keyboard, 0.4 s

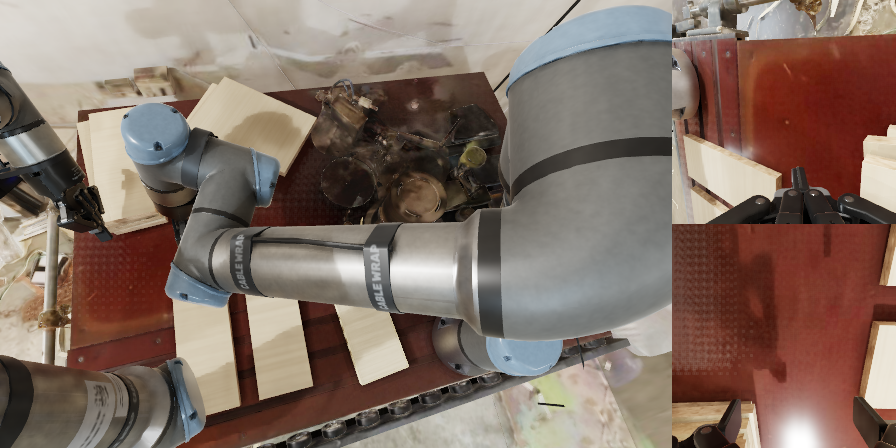R -241 653 224, -19 98 -5, 27 0 -96, 88. L -384 638 190, 27 81 -52, -22 58 79, 0. Camera 747, 10 93 34, 99 -11 0

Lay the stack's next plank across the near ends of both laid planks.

R> a9 r4 w17 L> a10 r3 w17
